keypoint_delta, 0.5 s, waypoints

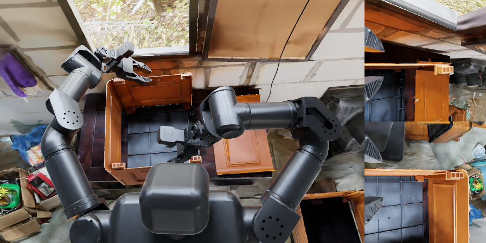R -62 962 288, -51 86 -4, -7 1 100, 52. L -165 1023 652, 72 69 6, 9 0 -100, 38. Camera 1318, -2 92 40, 100 2 0

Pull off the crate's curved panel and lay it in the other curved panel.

R502500499500501498500499506 L514538500497500538503500462
